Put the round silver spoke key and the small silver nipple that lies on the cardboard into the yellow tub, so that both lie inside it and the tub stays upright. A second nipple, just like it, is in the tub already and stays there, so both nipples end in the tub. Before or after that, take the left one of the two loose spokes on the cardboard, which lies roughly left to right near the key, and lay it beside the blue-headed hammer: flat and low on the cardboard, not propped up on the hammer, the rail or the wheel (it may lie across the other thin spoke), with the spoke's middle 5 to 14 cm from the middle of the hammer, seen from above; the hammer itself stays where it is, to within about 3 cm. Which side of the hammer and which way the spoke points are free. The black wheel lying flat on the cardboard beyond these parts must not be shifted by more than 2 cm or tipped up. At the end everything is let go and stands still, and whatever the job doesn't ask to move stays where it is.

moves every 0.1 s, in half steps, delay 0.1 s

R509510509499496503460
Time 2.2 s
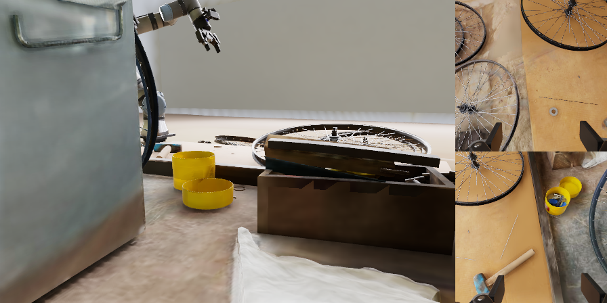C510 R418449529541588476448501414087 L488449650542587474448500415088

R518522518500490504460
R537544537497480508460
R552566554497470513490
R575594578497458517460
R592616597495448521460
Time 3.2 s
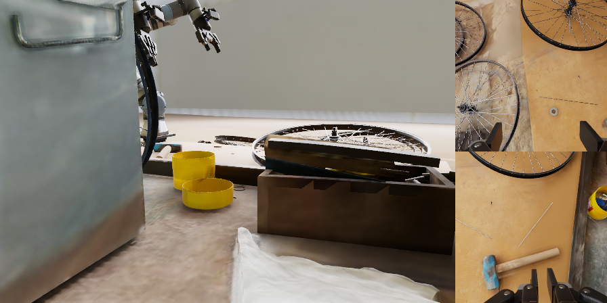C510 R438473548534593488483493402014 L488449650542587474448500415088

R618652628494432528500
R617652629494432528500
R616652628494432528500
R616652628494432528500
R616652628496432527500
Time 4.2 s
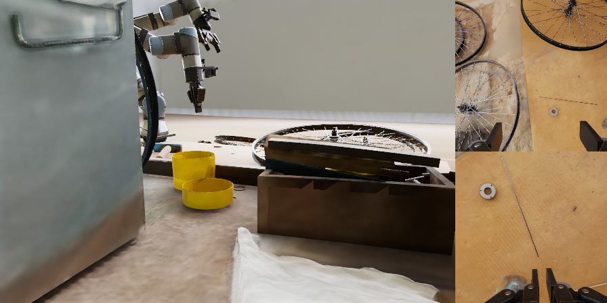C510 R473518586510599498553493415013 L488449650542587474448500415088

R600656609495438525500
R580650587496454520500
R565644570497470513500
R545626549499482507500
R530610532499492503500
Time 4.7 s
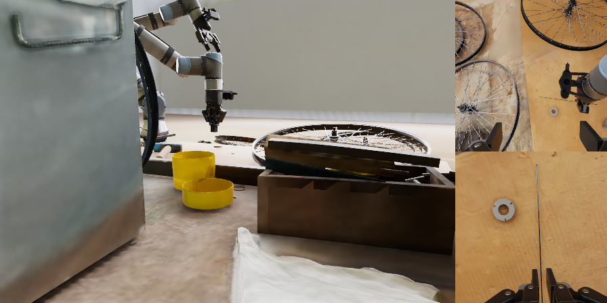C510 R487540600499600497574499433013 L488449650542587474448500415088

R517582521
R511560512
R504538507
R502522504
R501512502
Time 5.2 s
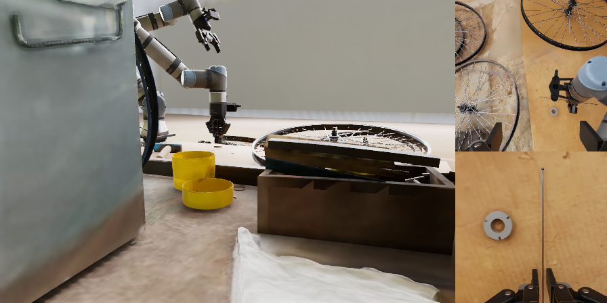C510 R490552603498600496576499435013 L488449650542587474448500415088

R501508502
R500504500
hold
hold
hold
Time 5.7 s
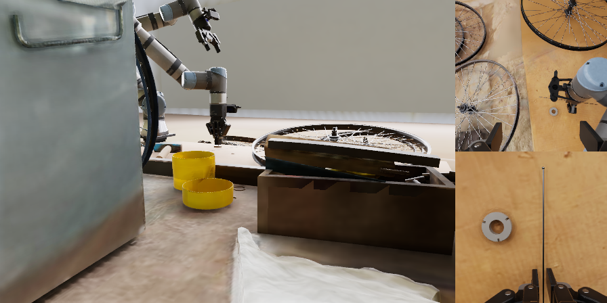C510 R490553604498600496576499435013 L488449650542587474448500415088

hold
R501508497
R503518496
R502526495
R502534495
R502530495
R502526495
R503518496
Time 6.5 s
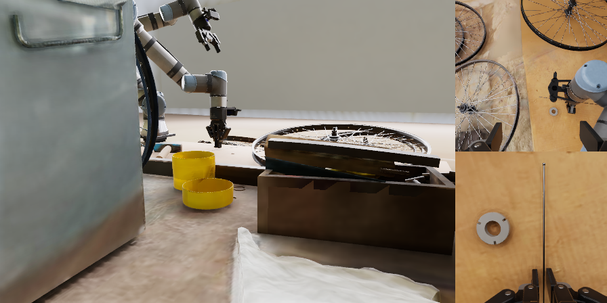C510 R491557603498600496576499435013 L488449650542587474448500415088

R501510497
R501506497
hold
hold
hold
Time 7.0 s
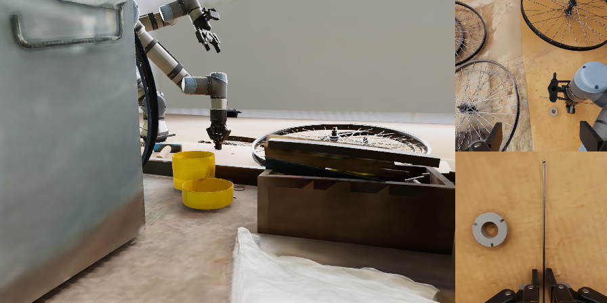C510 R491559603498600496576499435013 L488449650542587474448500415088

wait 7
R500502500501500502486
R500502500501500502486
R500502500501500502486
hold
R500500500
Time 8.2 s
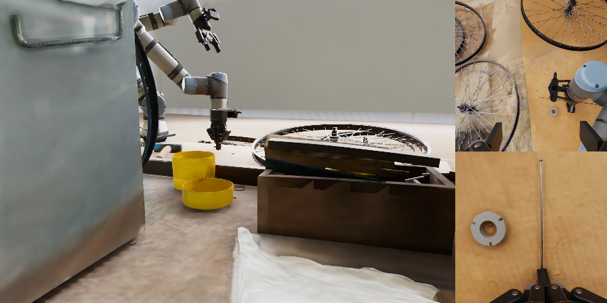C510 R491559603498600497576499435002 L488449650542587474448500415088

hold
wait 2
R503492501
R501486502
R501472502
R501460502
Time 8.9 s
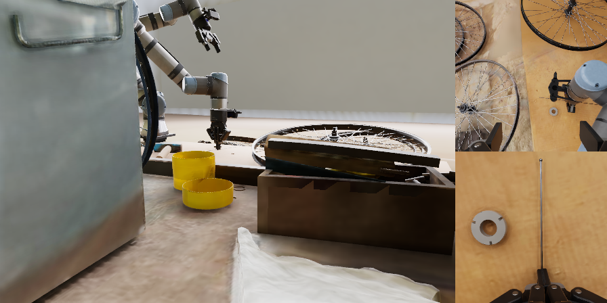C510 R490559603497600497576500435001 L488449650542587474448500415088

R503456501
R503460501
R503470501
R503478501
R501486502
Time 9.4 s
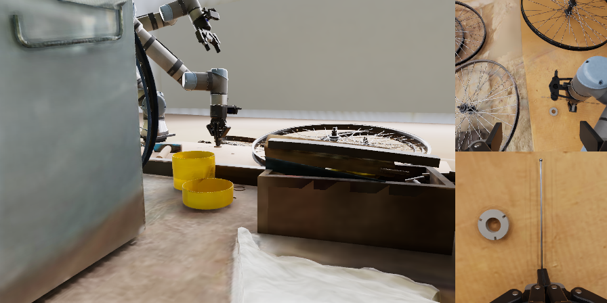C510 R490554602497600497576500435001 L488449650542587474448500415088

R501490502
R501492502
R501492502
R501494502
R501496502
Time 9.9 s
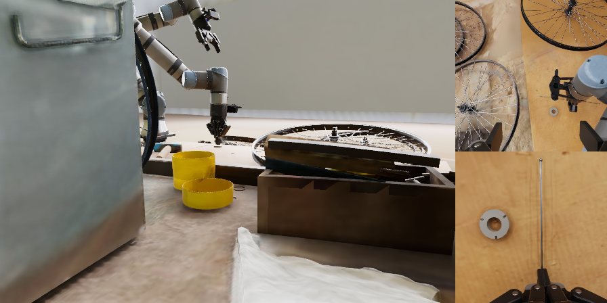C510 R490553602497600497576500435001 L488449650542587474448500415088

hold
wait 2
R493494490
R485488479
R465480453500490500498
R448476428500480500498
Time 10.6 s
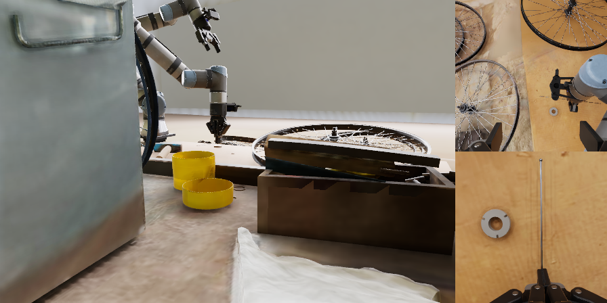C510 R490551602498600497576500435001 L488449650542587474448500415088

R424478393500462500498
R406480366501446502498
R393484350501436502498
R386488340501430502498
R389492346501432502498
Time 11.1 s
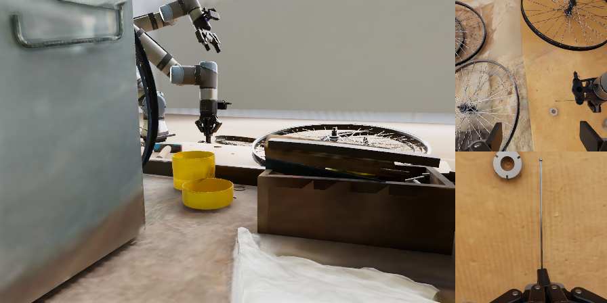C510 R479548586498600497588500452001 L488449650542587474448500415088

R393496355501434502498
R409518378501448502498
R426536398501462502498
R449550430500476500498
R465556453500486500498
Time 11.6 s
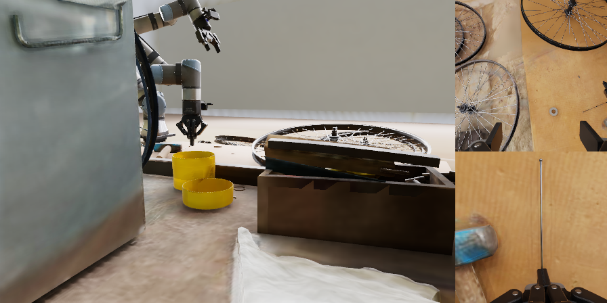C510 R464549566498600497598501481001 L488449650542587474448500415088

R479548472500492500498
R487540484
R493526490
R495516494
R496510496
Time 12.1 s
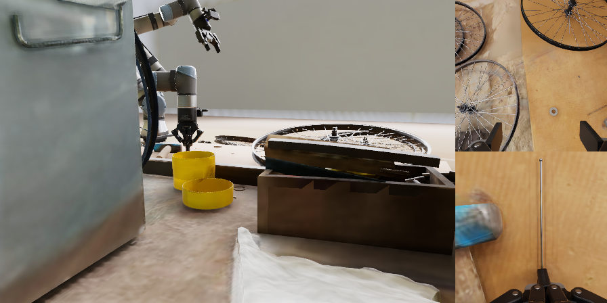C510 R461555562499600497599501485001 L488449650542587474448500415088

R496508497
R496506497
R497504499
hold
hold
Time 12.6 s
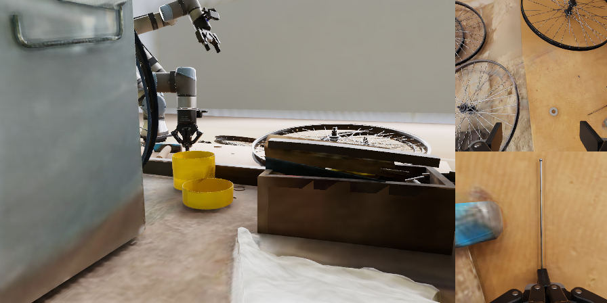C510 R461556562499600497599501485001 L488449650542587474448500415088

hold
hold
R500500500500502500540
R500500500500502500540
R500484500500502500540
R501468502500500500540
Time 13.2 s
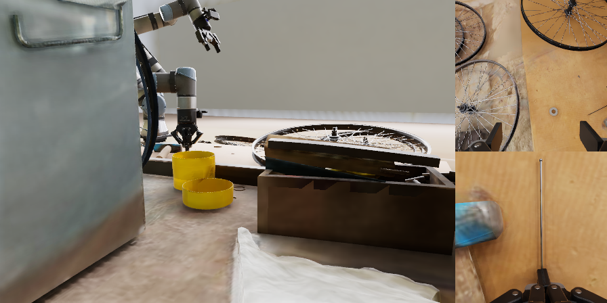C510 R461556562498600497599501485008 L488449650542587474448500415088

R511444521500506500539
R521420541499512498524
R541432589499528498512
R557448630499544498512
R571472663498556496500
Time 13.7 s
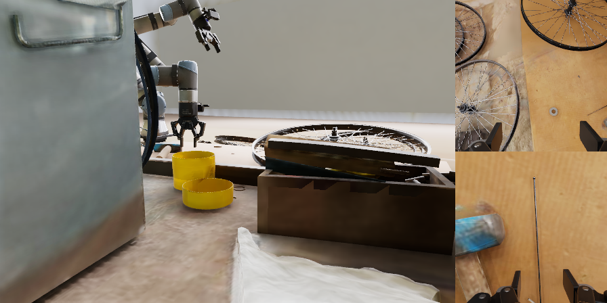C510 R463549566498600496598501479053 L488449650542587474448500415088

R580488686498564496500
R584500697498566496500
R585506704499568498500
R583508700499568498500
R579510693501566497500
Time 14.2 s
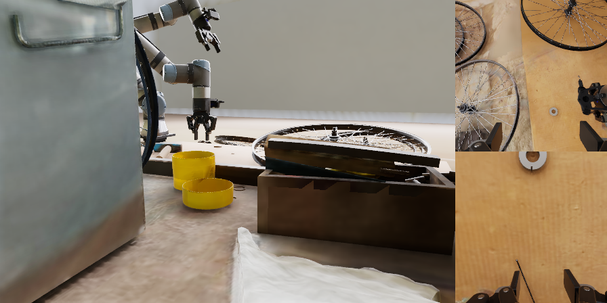C510 R474547593498600496586500449054 L488449650542587474448500415088

R570516675499556498500
R563522656499548498500
R549532623499532498500
R538542593499520498500
R524540562499510498500
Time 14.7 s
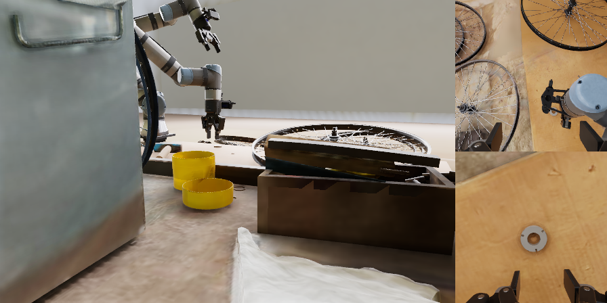C510 R485549617498600496569499427054 L488449650542587474448500415088

R517534538
R509524522
R506514513
R504508507
R503502505
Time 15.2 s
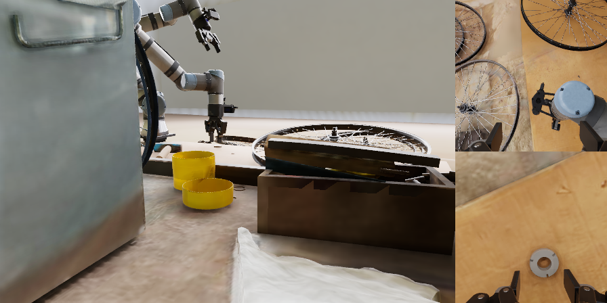C510 R487554623498600496566498425054 L488449650542587474448500415088

R502500504
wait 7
R507506501
R515512504
R517520503503502501500
R517528503
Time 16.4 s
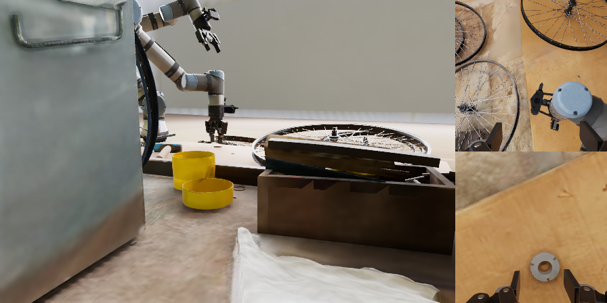C510 R488555624499600496566498425054 L488449650542587474448500415088

R512526501
R507522501
R504516500
R502510499
R502506499
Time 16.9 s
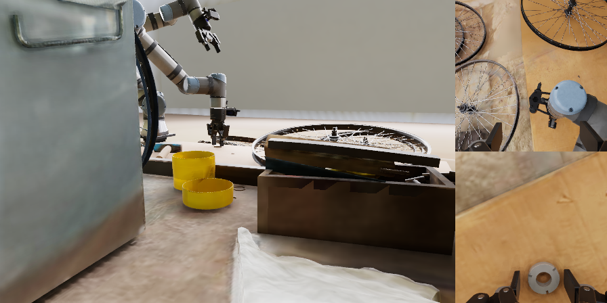C510 R490558624498600497566499425054 L488449650542587474448500415088

hold
hold
hold
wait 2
R499500498500500500460
R500500500500500500460
